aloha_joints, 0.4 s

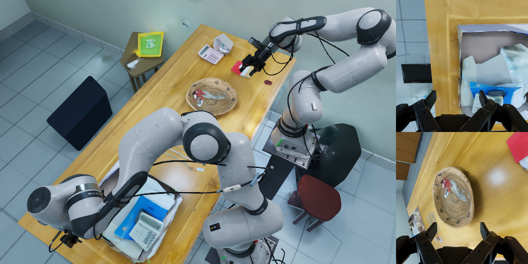R joints -150 43 93 -153 -6 138 -10, 340 -500 175, 38 52 -76, -45 -62 -64, 89. L joints 135 -38 -98 -120 -45 117 58, 487 564 207, 0 -3 -100, 0 -100 3, 89. Camera 3 560 1229, 29 -47 -83, -86 -51 -1
[2.350, -0.664, -1.719, -2.096, -0.779, 2.035, 1.014, 1.00, -2.617, 0.745, 1.631, -2.675, -0.097, 2.401, -0.183, 1.00]

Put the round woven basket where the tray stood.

done
